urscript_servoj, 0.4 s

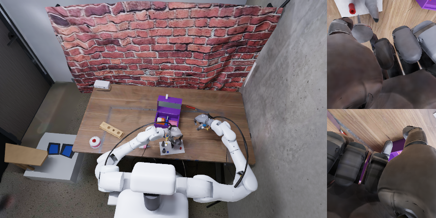R joints -51 -67 -6 -111 -19 14 42, 522 -265 177, 0 0 -100, -98 -22 -1, 26, tips -60 -146 233, -56 -179 233, -28 -144 134, -8 -148 132, 10 -153 129. L joints 31 29 49 -121 50 -2 -50, 407 -117 134, 0 0 -100, 78 -63 0, 34, tips -68 144 219, -69 190 220, -32 146 135, -10 144 129, 6 152 117. Camera -191 -40 1440, 56 3 -83, 8 -100 2
servoj([-0.8962, -1.1772, -0.1061, -1.9313, -0.3378, 0.2506, 0.7308]) # right
rq_move(184) # right
set_thumb([-0.060, -0.146, 0.233]) # right
set_index([-0.056, -0.179, 0.233]) # right
set_middle([-0.028, -0.144, 0.134]) # right
set_ring([-0.008, -0.148, 0.132]) # right
set_little([0.010, -0.153, 0.129]) # right
servoj([0.5409, 0.5094, 0.8578, -2.1140, 0.8784, -0.0410, -0.8726]) # left
rq_move(163) # left
set_thumb([-0.068, 0.144, 0.219]) # left
set_index([-0.069, 0.190, 0.220]) # left
set_middle([-0.032, 0.146, 0.135]) # left
set_ring([-0.010, 0.144, 0.129]) # left
set_little([0.006, 0.152, 0.117]) # left

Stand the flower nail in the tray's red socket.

rq_move(176) # right
set_thumb([-0.060, -0.147, 0.233]) # right
set_index([-0.056, -0.178, 0.233]) # right
servoj([0.5163, 0.4377, 0.9339, -2.0071, 0.9209, -0.0807, -0.8228]) # left
rq_move(255) # left
set_index([-0.069, 0.189, 0.220]) # left
set_middle([-0.032, 0.146, 0.134]) # left
